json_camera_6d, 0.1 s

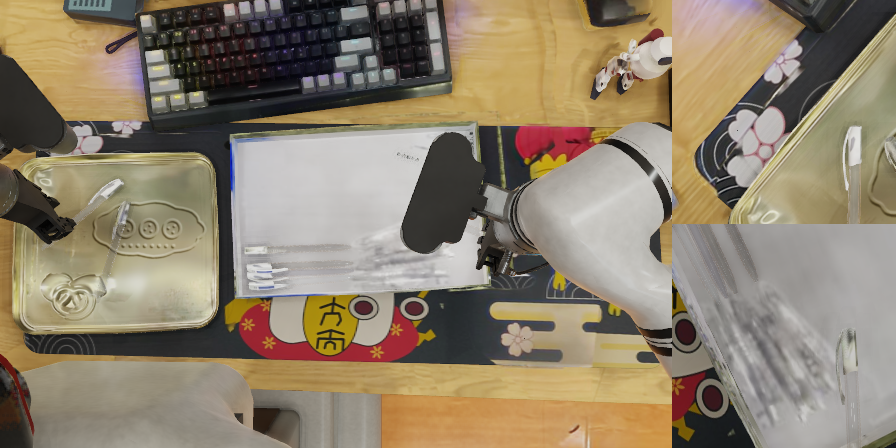R 173 14 646, 4 10 99, 36 -93 8, 8. L -332 -11 679, -2 15 99, 65 75 -9, 26. Camera 714, -4 -10 -99
{"right": {"position": [0.173, 0.014, 0.646], "rotation": [-0.932, -0.354, 0.075, 0.360, -0.930, 0.078], "gripper": 0.008}, "left": {"position": [-0.332, -0.011, 0.679], "rotation": [0.756, -0.645, 0.115, 0.654, 0.750, -0.095], "gripper": 0.026}}

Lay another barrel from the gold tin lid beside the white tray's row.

{"right": {"position": [0.143, 0.009, 0.648], "rotation": [-0.957, -0.282, 0.066, 0.287, -0.955, 0.076], "gripper": 0.000}, "left": {"position": [-0.324, -0.014, 0.695], "rotation": [0.758, -0.642, 0.115, 0.652, 0.752, -0.098], "gripper": 0.027}}
